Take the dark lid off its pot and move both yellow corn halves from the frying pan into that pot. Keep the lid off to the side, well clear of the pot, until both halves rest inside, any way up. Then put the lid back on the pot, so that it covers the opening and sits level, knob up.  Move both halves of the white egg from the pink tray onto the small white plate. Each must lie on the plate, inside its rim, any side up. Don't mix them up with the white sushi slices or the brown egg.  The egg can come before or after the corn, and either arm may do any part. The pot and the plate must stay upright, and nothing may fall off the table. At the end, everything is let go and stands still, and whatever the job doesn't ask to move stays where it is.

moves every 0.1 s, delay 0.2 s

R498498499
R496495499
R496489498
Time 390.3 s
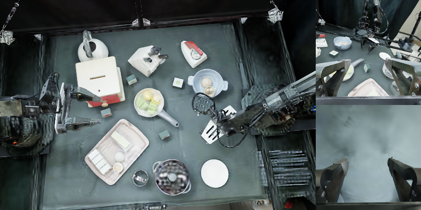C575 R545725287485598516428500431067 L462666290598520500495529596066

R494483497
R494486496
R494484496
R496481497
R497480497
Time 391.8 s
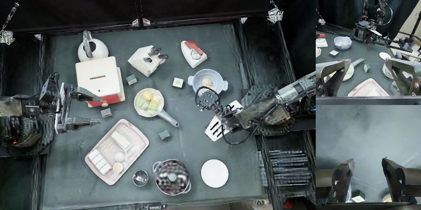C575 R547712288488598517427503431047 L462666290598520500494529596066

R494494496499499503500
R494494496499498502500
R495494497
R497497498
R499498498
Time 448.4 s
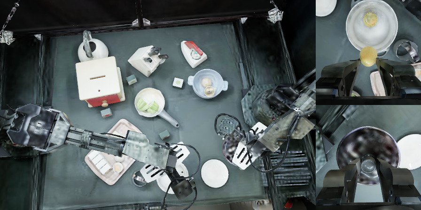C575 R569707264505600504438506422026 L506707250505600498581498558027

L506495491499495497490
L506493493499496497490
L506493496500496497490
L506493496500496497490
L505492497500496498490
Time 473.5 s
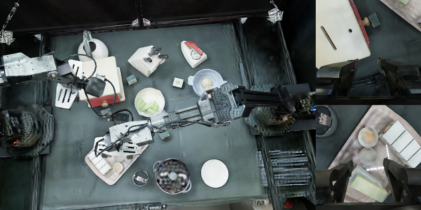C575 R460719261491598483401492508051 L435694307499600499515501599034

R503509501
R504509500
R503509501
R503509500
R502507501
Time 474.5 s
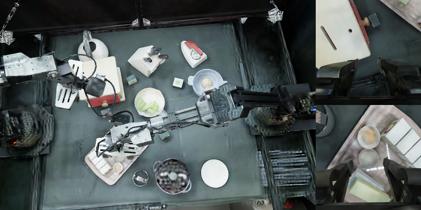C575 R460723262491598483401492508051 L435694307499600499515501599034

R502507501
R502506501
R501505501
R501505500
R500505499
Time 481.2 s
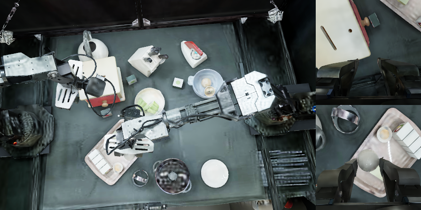C575 R472707262493598483400493506036 L435694307499600499515501599034

R584480449505484496490
R598481454507482495490
R605485465508481495490
R605490480509482495490
R598496493509483496490
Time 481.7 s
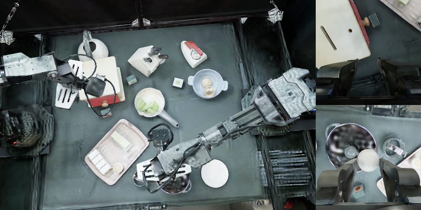C575 R504698243500599489401499485036 L435694307499600499515501599034

R583500502508485497490
R564504508507488498490
R542507508506492498490
R519509507504497498490
R506508504503499498490
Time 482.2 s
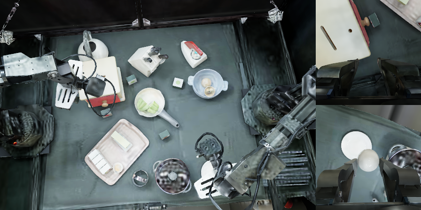C575 R542693240504600499407503462036 L435694307499600499515501599034

R501509503503500498490
R500508501503500498490
R500508501503500498490
R500508502503500498490
R499508501
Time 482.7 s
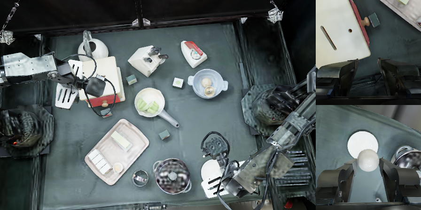C575 R545693241504600500408504461036 L435694307499600499515501599034

R499507500
R499504500
hold
hold
hold
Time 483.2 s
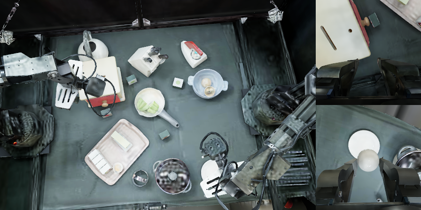C575 R545695241506600503408507461036 L435694307499600499515501599034

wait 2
R501505501
R502510501
R504515503
R505514504
R504515504
R503518503
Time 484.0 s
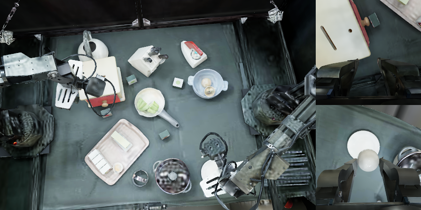C575 R545698241505600502408506461036 L435694307499600499515501599034

R503520503
R503515503
R503514503
R503517503
R503520502
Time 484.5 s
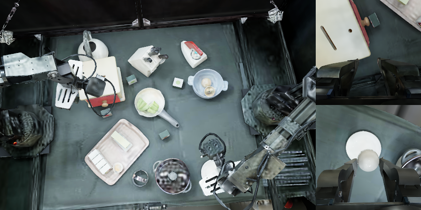C575 R546703242505600502408506461036 L435694307499600499515501599034

R503514502
R503515503
R504517503
R503519503
R503515503
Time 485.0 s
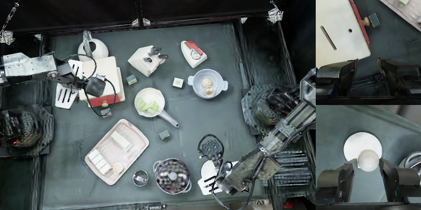C575 R545709241505600502408506461036 L435694307499600499515501599034

R503514504
R504514503
R504515503
R503514503
R503513503
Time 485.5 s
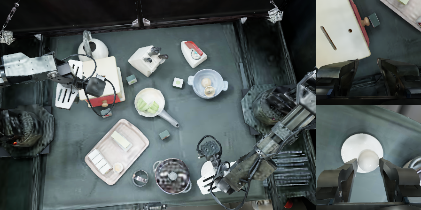C575 R545714241505600502408506461036 L435694307499600499515501599034

R504512504
R504511503
R504510503
R503509503
R503509503
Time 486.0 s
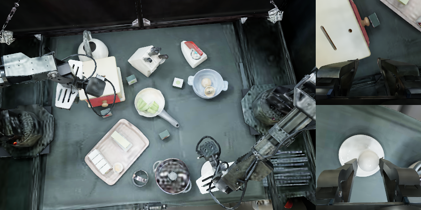C575 R545718241505600502408505461036 L435694307499600499515501599034

R504509504
R504508503
R504508504
R504507503
R503506503
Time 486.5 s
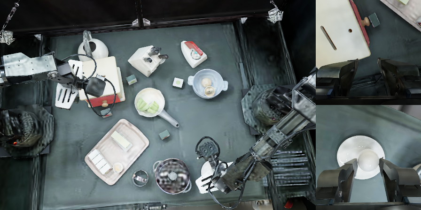C575 R545720241505600502408505461036 L435694307499600499515501599034

R504506504
R503507504
R503508503
R504508504
R503506503
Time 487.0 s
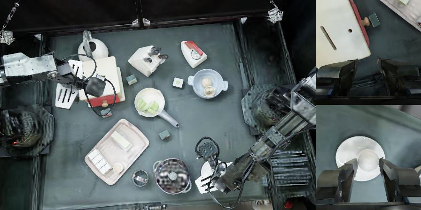C575 R545722241505600502408505461036 L435694307499600499515501599034

R503506503
R502505502
R502506502
R502505502
R502502502
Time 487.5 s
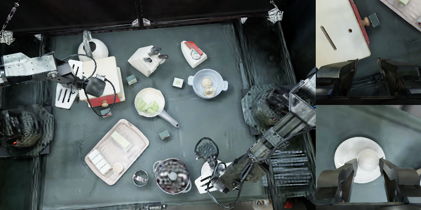C575 R545724241505600502408506461036 L435694307499600499515501599034

R502502502
R502501502
R502501502
R502501501
R502501502
R501501501
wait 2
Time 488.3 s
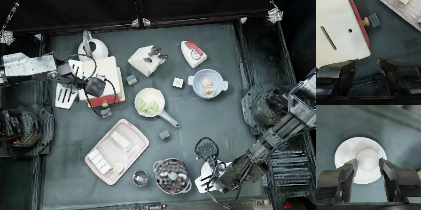C575 R546725242506600503408507461036 L435694307499600499515501599034

hold
R500499501500500500515
R500500500500500500515
R500499500500500500513
hold
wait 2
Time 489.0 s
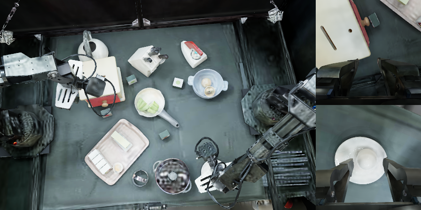C575 R546725242506600503408507461050 L435694307499600499515501599034

hold
R498497498
R497494496
R497489496
R496483496
R496486497
R498485498
R499483498
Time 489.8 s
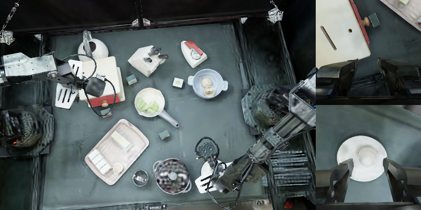C575 R546722242507600504408508461050 L435694307499600499515501599034

R499479498
R498479498
R497479497
R497478497
R497478497
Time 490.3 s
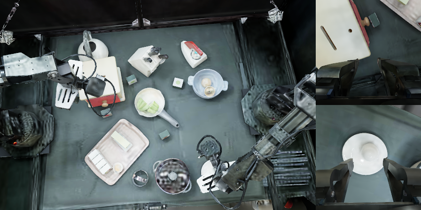C575 R547717243507600504408508461050 L435694307499600499515501599034

R497483497
R496483497
R496482498
R496479498
R496478499
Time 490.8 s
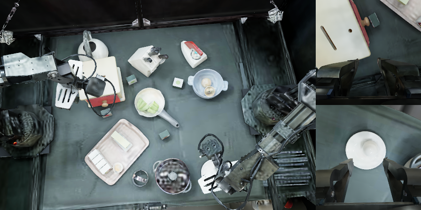C575 R547710243507600504408508461050 L435694307499600499515501599034

R496478499
R496483499
R496484501
R496482502
R496479504
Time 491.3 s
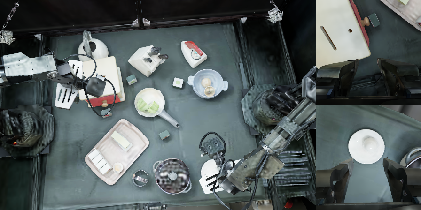C575 R546704243507600504408508462050 L435694307499600499515501599034

R495479504
R495479504
R496485502
R496489502
R496492503
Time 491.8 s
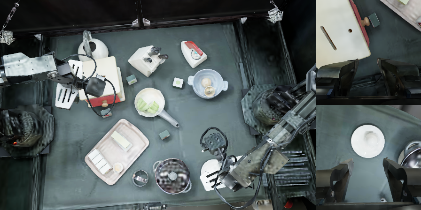C575 R546697246507600504408508462050 L435694307499600499515501599034

R496492504
R497493505
R497495505
R498496505
R499497505
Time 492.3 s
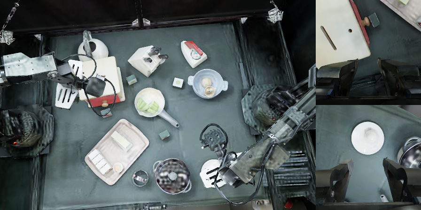C575 R545695248506600503408507462050 L435694307499600499515501599034

R499498505
R499498505
R499498505
R499498505
R499498505
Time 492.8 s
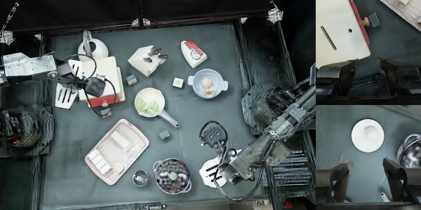C575 R545694249506600502408507461050 L435694307499600499515501599034

R499498505
R499498504
R499497505
R499498504
R499499504
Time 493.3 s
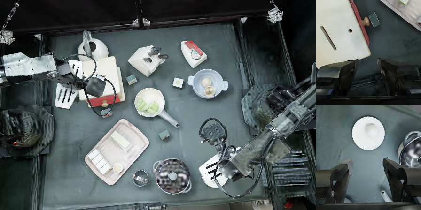C575 R545693251506600502408507461050 L435694307499600499515501599034

R500499503
R500499502
hold
hold
hold
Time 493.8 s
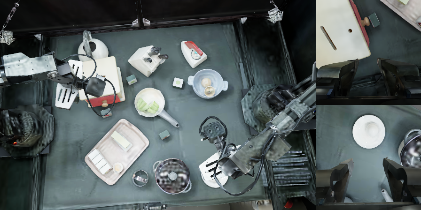C575 R545693252506600502408507461050 L435694307499600499515501599034

R497500499
R488498496499498502500
R476497491499495503500
R460497485499492504500
R447498482499490505500
R437500481499488506500
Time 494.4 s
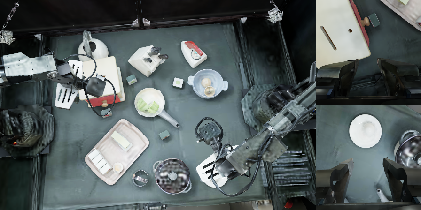C575 R540692251505600502410505457050 L435694307499600499515501599034

R428502482500487507500
R421504484500486508500
R418509488501485508500
R416513493501485509500
R417515497502485510500
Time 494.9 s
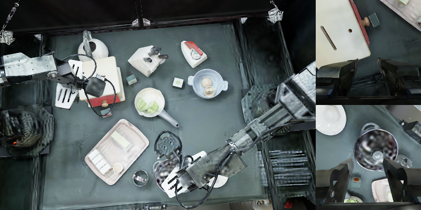C575 R513694242497600501421498439050 L435694307499600499515501599034

R419518502502485510500
R423519507503485509500
R430519511503487509500
R438518514503488509500
R447516514503490508500
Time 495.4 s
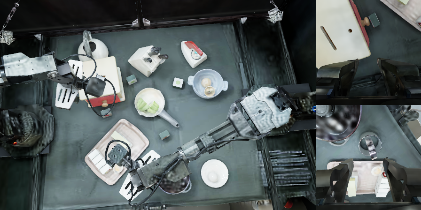C575 R479704242486599502439493421050 L435694307499600499515501599034

R457512511502491507500
R467508510502493506500
R478500506501496505500
R487495501500498504500
R493492499500499504500
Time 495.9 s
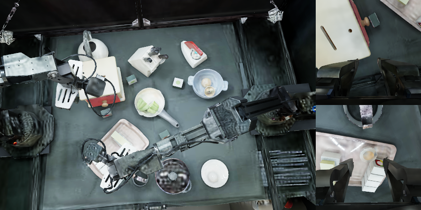C575 R462714247480598504452493413050 L435694307499600499515501599034

R495490498499500503500
R496491497499500503500
R496490497499500503500
R496490497499500503500
R496491498
R497491497
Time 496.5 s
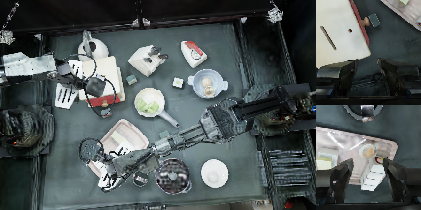C575 R460715248478597504453493412050 L435694307499600499515501599034

R498495498
R499495499
R499496499
R500496500
R500496500
R500496499
R500497500
R500497500
hold
R501498499
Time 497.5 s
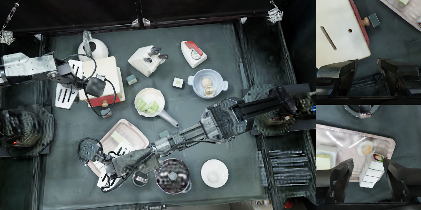C575 R459713248476597504453492412050 L435694307499600499515501599034

hold
hold
R501502500
R501503500
R500502500
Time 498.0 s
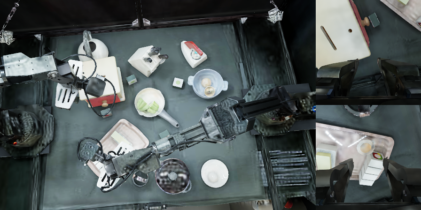C575 R459712248476597503453491412050 L435694307499600499515501599034

R501502500
R501503500
R503508500
R504511500
R504508500
R502505499
R501506499
R500506500
R500507499
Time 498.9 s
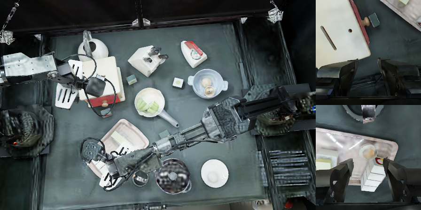C575 R460716248476597503453492412050 L435694307499600499515501599034

R500507500
R500507500
R501508499
R500507500
R501508499
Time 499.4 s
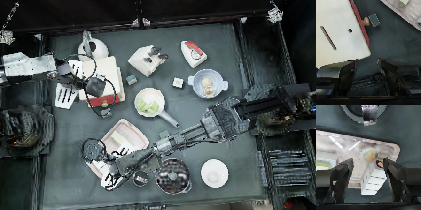C575 R460719248476597503453491412050 L435694307499600499515501599034

R501508500
R501509500
R501509499
R500509500
R501511501
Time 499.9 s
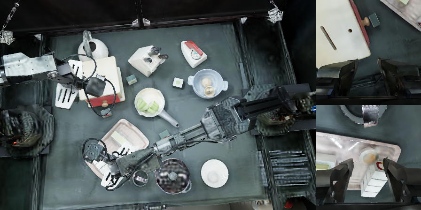C575 R460720248475597503453491412050 L435694307499600499515501599034

R501511500
R502513499
R501513500
R502514501
R501514500
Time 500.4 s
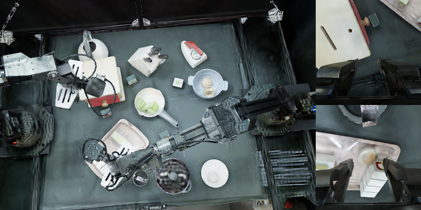C575 R459720248474597503453490412050 L435694307499600499515501599034

R500514499
R500515499
R499513500
R499511500
R500509499
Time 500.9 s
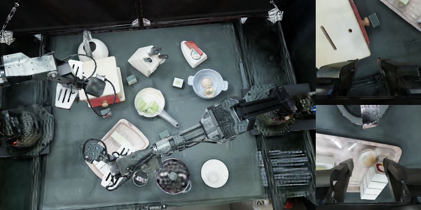C575 R459722248475597503453490412050 L435694307499600499515501599034

R500510499
R500510500
R500510500
R500507500
R500504500
R499502500
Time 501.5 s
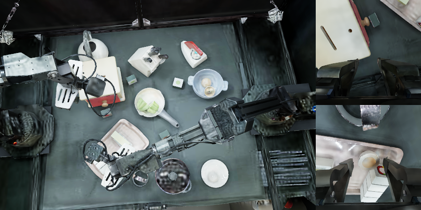C575 R459724248476597503453491412050 L435694307499600499515501599034

hold
hold
hold
hold
hold
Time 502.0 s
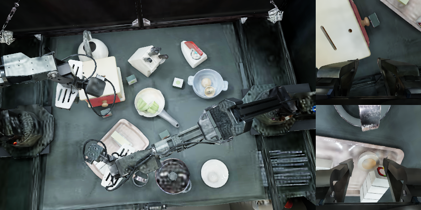C575 R459724248476597503453491412050 L435694307499600499515501599034

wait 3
R501500500500500500460
R500499500500500500460
R500500500500500500464
R501501500500500500465
R500500500500500500465
R500499500500500500465
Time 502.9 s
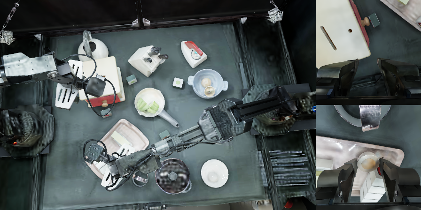C575 R459724248476597503453491412036 L435694307499600499515501599034

R499498499
R497495499
R497490498
R498486499
R499489499
R499488499
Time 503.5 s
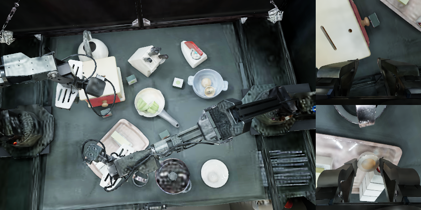C575 R458722247476597504452492413036 L435694307499600499515501599034

R499485499
R500482499
R500482499
R501480500
R502478500
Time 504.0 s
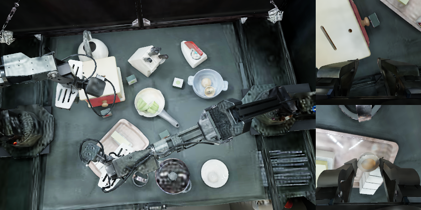C575 R458718248477597504452492413036 L435694307499600499515501599034

R501476499
R499473499
R498474498498499503490
R498477498498499503490
R498481499499499503490
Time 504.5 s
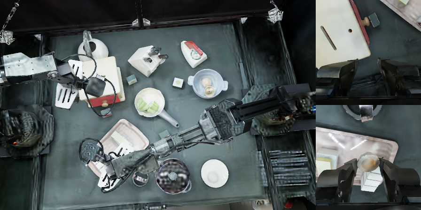C575 R460715248479598505452494412036 L435694307499600499515501599034

R498482499499499503490
R497482499499500503490
R497482499499500503490
R498487499
R499493500
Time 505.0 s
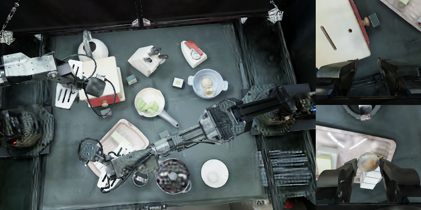C575 R459713248478597504453493412036 L435694307499600499515501599034

R499497499
hold
hold
hold
R501502501
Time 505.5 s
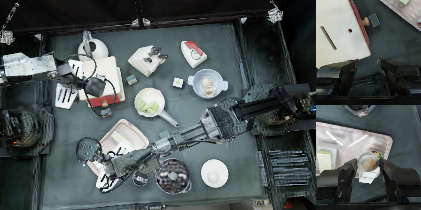C575 R459710247476597503453491412036 L435694307499600499515501599034

hold
R501502500
hold
hold
R501502500
hold
hold
hold
R501502501
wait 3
R505494499500498499490
R520482497501494496490
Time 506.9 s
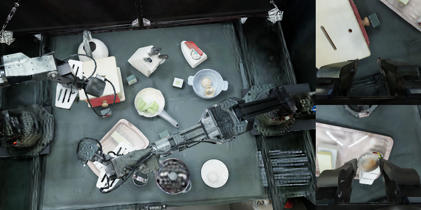C575 R459711247476597504453492412036 L435694307499600499515501599034

R543467496502488492490
R564453494503482488490
R579446495503479486490
R588449500503478484490
R586456505502479485490
